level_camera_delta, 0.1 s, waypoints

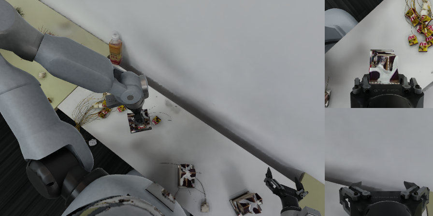R 470 829 53, 29 58 76, 94 0 -35, 102. L -100 841 283, 0 100 0, -22 0 97, 60. Camera 1001, 0 93 36, 100 0 0

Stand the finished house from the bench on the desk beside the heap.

L500504491499517500493
